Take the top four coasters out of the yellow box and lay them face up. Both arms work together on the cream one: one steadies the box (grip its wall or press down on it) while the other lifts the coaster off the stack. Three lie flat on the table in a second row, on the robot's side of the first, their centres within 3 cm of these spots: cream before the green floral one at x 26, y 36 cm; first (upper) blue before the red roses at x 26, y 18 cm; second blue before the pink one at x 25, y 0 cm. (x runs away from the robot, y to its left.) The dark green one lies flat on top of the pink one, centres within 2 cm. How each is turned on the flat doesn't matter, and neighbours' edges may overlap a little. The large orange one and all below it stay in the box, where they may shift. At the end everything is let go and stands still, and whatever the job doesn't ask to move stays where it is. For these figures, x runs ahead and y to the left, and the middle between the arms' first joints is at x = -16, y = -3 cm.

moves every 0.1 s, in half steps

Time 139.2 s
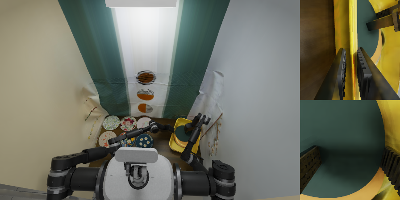C550 R597815402493600498597507522068e571772329 L556802397571571505568434467012e429755351

R500500500500500500495
R500500500500500500495
R498500500500500500508
hold
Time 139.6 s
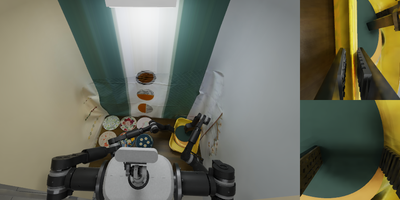C550 R598815402493600498597507522066e572772329 L556802397571571505568434467012e429755351

R498492500
R498482500
R498474502498500502500
R496472502496500504500
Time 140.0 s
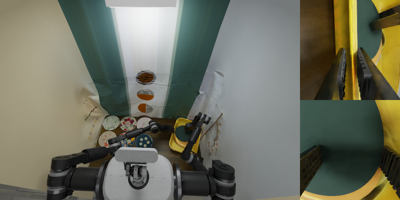C550 R597812401492600497597508521066e572771330 L556802397571571505568434467012e429755351

R496470504496500504500
R498478504
R496480502496500504500
R494476500492500504500e517488519
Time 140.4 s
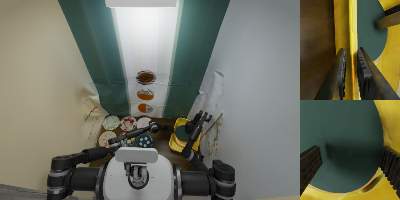C550 R597807402489599493597512520067e573768334 L556802397571571505568434467012e429755351

R494470502492500504500e519486523
R496476502494500504500
R492478502494500504500
R490476502494500504500
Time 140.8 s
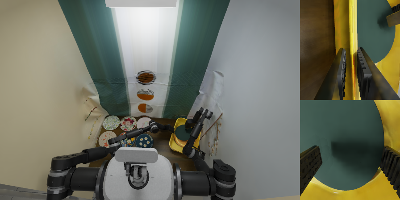C550 R595802402486598489597516518067e575765338 L556802397571571505568434467012e429755351

R488472503494500504500
R492480502
R490482502498502502500
R486478501498504504500
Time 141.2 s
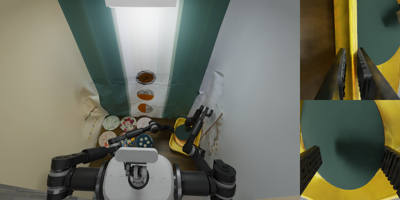C550 R594798402485598486597518517067e575763341 L556802397571571505568434467012e429755351

R484476501498504506500
R482476501498502506500
R480476503500504506500
R482478503500504506500
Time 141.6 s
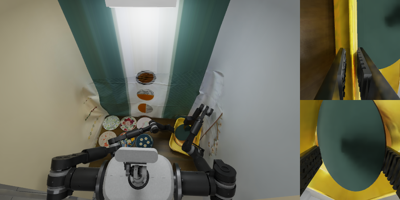C550 R589793402479597485596523514066e574761343 L556802397571571505568434467012e429755351

R480480501502506508500
R480480503504508508500
R478482501504508508500
R476484501504508508500e496504496
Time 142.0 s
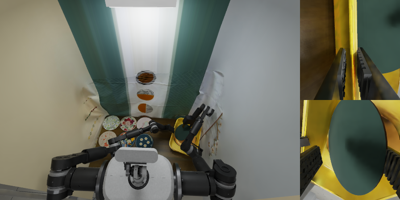C550 R585789403473596489595528510066e571760343 L556802397571571505568434467012e429755351

R476484501506508508500e496504494
R480486501506508508500
R486490501504506506500
R488494501
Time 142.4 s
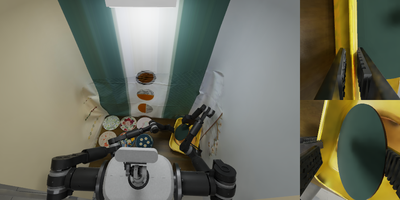C550 R581786403468595494594532507066e569760342 L556802397571571505568434467012e429755351

R492498500500502500500
R494498500
R494498500502502500500e508508494
R494498500e510510494
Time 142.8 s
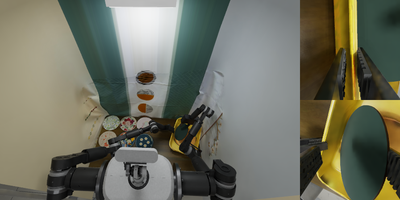C550 R579785403467594495594533506066e569761342 L556802397571571505568434467012e429755351

R500500498500502498500
R498498498
R496498500502502500500
R496498500
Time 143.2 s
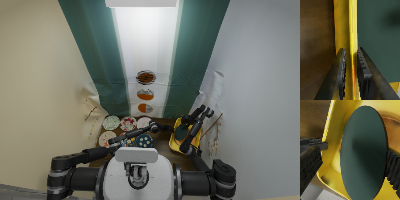C550 R579785403468595496595532505066e569761341 L556802397571571505568434467012e429755351

R496500500
R496498500500502500500
R494498500e510508494
R494498500502502500500e512510493
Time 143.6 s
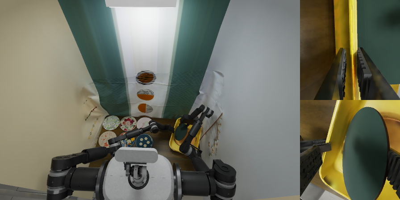C550 R577784403467594497594533504066e569762341 L556802397571571505568434467012e429755351

hold
R500500498
hold
hold
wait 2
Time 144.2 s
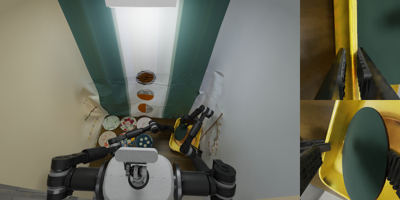C550 R577784403468595498595532504066e570763340 L556802397571571505568434467012e429755351

R500500500500502500490
hold
R500498500500500500460
R500498500500500500460
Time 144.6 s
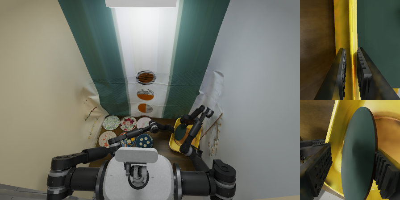C550 R577784403468595498595532503034e570763340 L556802397571571505568434467012e429755351

R500496502500500500460
R500494500500500500476
R500494500500500500491e514504499
R500494500e516504499
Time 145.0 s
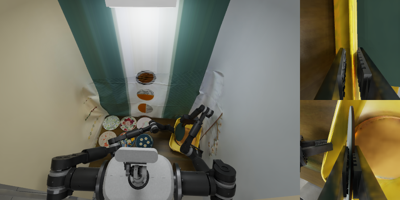C550 R576783403467594498594533502004e571763340 L556802397571571505568434467012e429755351

R504496500
R502494500
R500484502504502500497 L498500500500500500515
R500474502508506500498 L496498500500500500515
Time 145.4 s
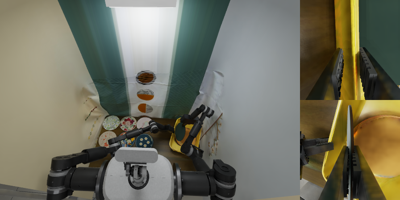C550 R577781403468595499595532502003e571763340 L555803397570571505568434467022e429755351

R500470502510508500498 L496498500500500502508
R498470502508508500500 L498496500
R498470502508506500500 L498496500
R498478500506504500500e508502500 L500496500
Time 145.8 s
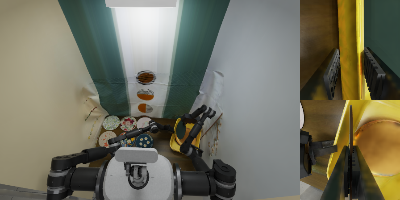C550 R576775403468595507595532499002e570762341 L554803396570572505569435467026e428755351

R500478500506506500499e510504500 L496492500500500498520e500510490
R504476502508508500499 L492488500500500498520e498512490
R500474502508508500499 L494486498500500500507
R500476500506506500499 L494488500
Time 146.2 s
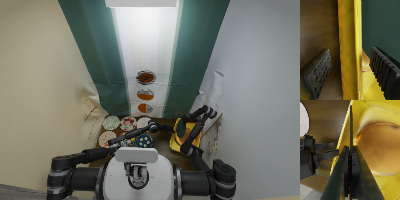C550 R577771403469594513595532496002e571762341 L553801396570572504569435467046e428756350

R498478500506504500499 L494488500
R500478502506504500499 L494490500
R500482502504504500499 L496492500
R500480502506506500499 L494488500500500498534
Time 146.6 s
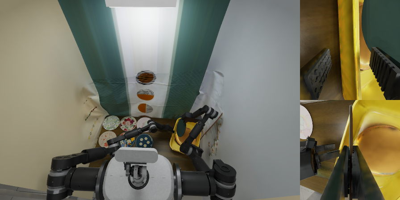C550 R577767403470594517595532494002e570762341 L552799396570572505569435467053e427757351

R498474502508508500499e508500502 L492482500500500498534
R498470500508508500499e510500504 L492480500500498500519
R502472500508508500499 L492480500
R500470502508508500499 L492480500
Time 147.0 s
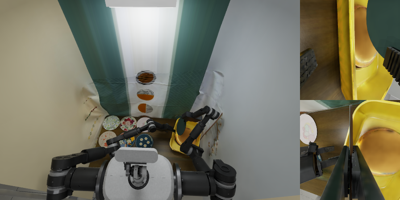C550 R577761404471592524594532490002e570762342 L550796396570572505569435468080e425757351

R500478502506504500499 L494486502
R500490500 L498492502
hold
hold
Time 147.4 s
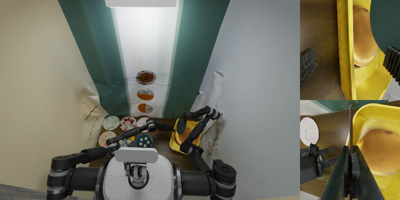C550 R577759404471592527594532490002e570761342 L550794396570572505569435467080e424757352

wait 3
L492500502e496502500
L470498509496498502500e486510497
L439496521492496504500e476518493
L407492531488496505500e463526490
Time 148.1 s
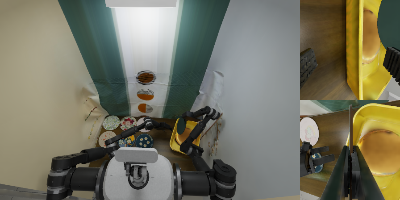C550 R577759404471592527594532490002e570761342 L540793399568574503571436471080e421759351

L376490536486494505500e451534486
L348490542486490507500e443538481
L324492541486490509500e439540475
L301492534488490509500e437540471
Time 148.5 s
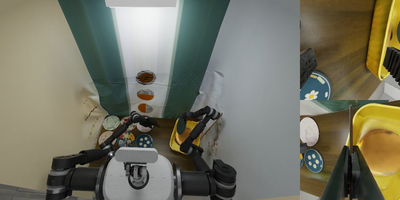C550 R577759404471592527594532490002e570761342 L507791406563578499576438481080e410767347

L287492524488490509500e432540467
L280494509491490510500e434536467
L284494497493490512500e438532465
L295496484493490512500e442528465
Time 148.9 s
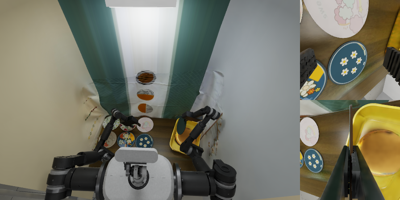C550 R577759404471592527594532490002e570761342 L463790407556583497582444490080e397774340

L319496475494490510500e448524468
L350496471496492510500e459518472
L387498474498494508500e469512477
L433498483e481508487
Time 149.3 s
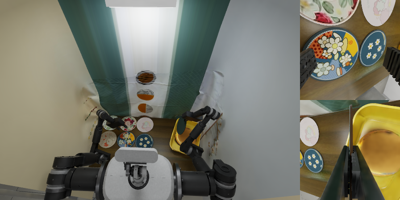C550 R577759404471592527594532490002e570761342 L435789401551586497586449495080e389777335

L476500493e492502494
hold
hold
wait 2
R492500508e500500500
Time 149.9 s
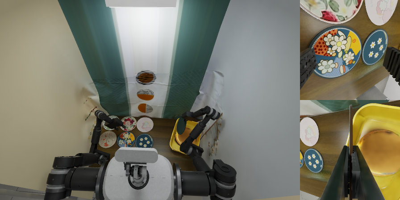C550 R577759404471592527594532490002e570761342 L433789401551586497586449496080e389777335

R471502529504494500499e498498502
R441504555508486502499e498498502
R407510573510480504499e498498504
R376518580508476508499e498498504
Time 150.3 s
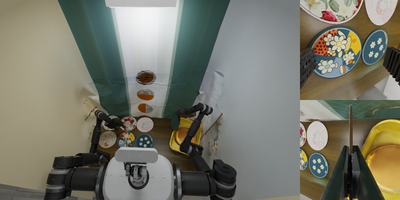C550 R561760417466589529594535502002e570761343 L433789401551586497586449496080e388777335

R346528576507476512499e496496506
R325538565503480518499e498498504
R316552545495484522499e498498506
R323562529487488525499e500496506
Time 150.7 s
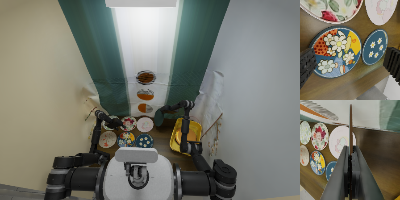C550 R524768430449582525586550514002e569760343 L433789401551586497586449496080e388777335

R339570516481494527499e500496508
R360574505477502525499e502498506
R388572499477508521499e502500504
R418564498479510517499e502498504
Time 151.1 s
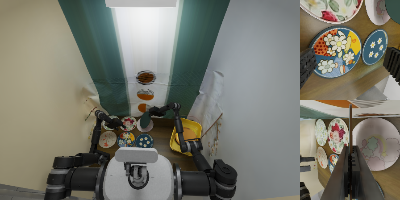C550 R496781431434574515575566503002e569760345 L433789401551586497586449496080e388777335

R446552499483508511499e502498504
R474534499488506507499e500498504
R492514500e500498502
hold
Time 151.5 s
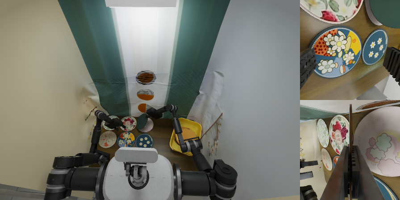C550 R490787431431571512572570495002e569760345 L433789401551586497586449496080e388777335

hold
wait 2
R504510504
R506522508500498498499
R506520508
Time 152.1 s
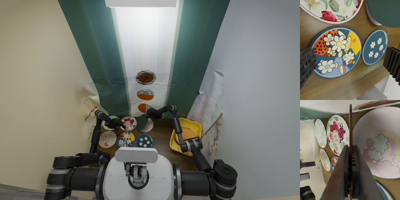C550 R491790432431572512572569495002e570760345 L433789401551586497586449496080e388777335

R506516504500500500514
R508516500500500500512
R514520499500500500522
R516524499500500500516
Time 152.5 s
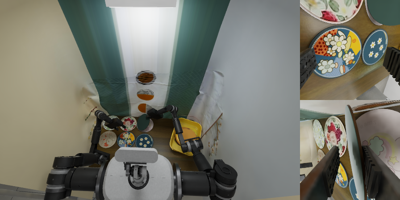C550 R493793432432572512572569496028e571760345 L433789401551586497586449496080e388777335

R518526499500500500506
R512518499
R510518500500500500518
R510524500500500500518
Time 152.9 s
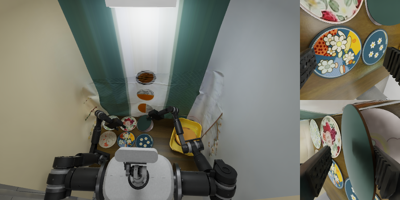C550 R496797432432572512572569496046e572762344 L433789401551586497586449496080e388777335

R512528497500500500506
R510524498
R506524500500500500517
R504526500500500500517
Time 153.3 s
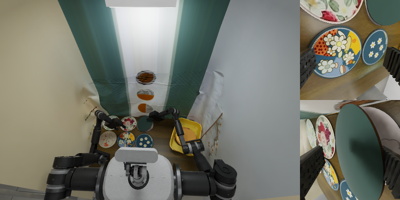C550 R497802432431572512572569497063e573763342 L433789401551586497586449496080e388777335

R504530500498500500506
R504522500
R500518498500500498515
R498520500500500498515
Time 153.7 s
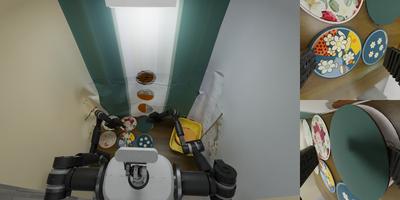C550 R498807432432572512572569496078e573764342 L433789401551586497586449496080e388777335

R510514500500500500505
R522504499
R522500499
R524500499
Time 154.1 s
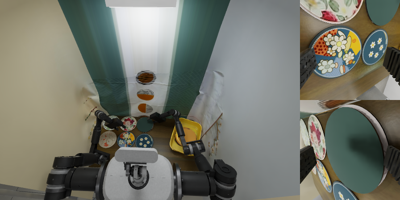C550 R501808432432572512572569496080e575764341 L433789401551586497586449496080e388777335

R528498499
R526500499
R514488499500500500490
R506476500500500500490
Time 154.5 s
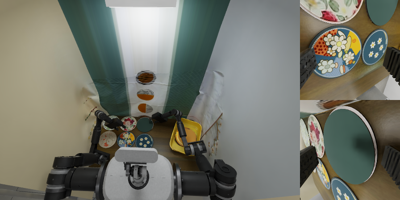C550 R505807431432572511572569496074e577765341 L433789401551586497586449496080e388777335

R504470502500500500495
R504472502
R502476502
R502476502502500500489
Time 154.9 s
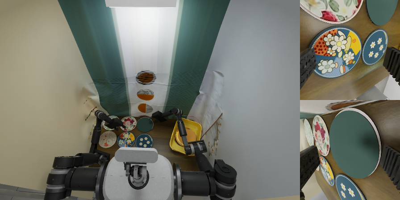C550 R505801431432572511572569496069e578765342 L433789401551586497586449496080e388777335

R504472502502500500489
R504470502500500500494
R504470502
R502476502
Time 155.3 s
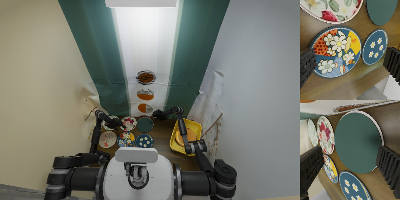C550 R506796431432572511572569496062e578764343 L433789401551586497586449496080e388777335

R502488500
hold
hold
hold
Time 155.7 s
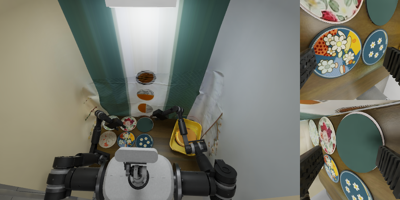C550 R506795431432572511572569496062e578763343 L433789401551586497586449496080e388777335

hold
hold
hold
hold
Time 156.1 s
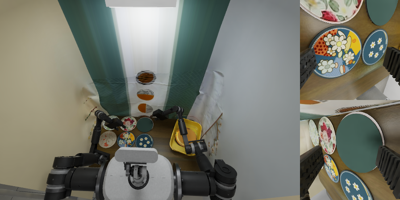C550 R506794431432572511572569496062e578763343 L433789401551586497586449496080e388777335

hold
hold
hold
hold
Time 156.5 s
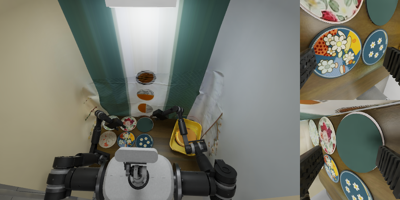C550 R506794431432572511572569496062e578763343 L433789401551586497586449496080e388777335

hold
hold
hold
hold
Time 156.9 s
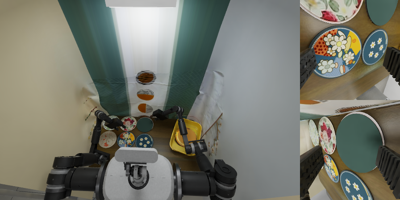C550 R506794431432572511572569496062e578763343 L433789401551586497586449496080e388777335

done
